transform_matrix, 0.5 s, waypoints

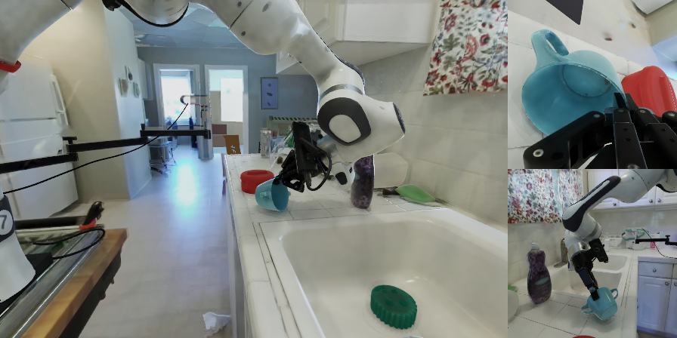R 556 255 287, -55 64 -54, 12 70 70, 4. Camera 364 -405 498, 18 95 -25, 98 -19 -1
matrix: -0.826 0.121 -0.551 0.556 -0.322 0.701 0.637 0.255 0.463 0.703 -0.539 0.287; gripper: 0.004

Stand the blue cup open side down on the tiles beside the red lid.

matrix: -0.829 0.146 -0.540 0.566 -0.315 0.676 0.666 0.261 0.462 0.722 -0.515 0.281; gripper: 0.000
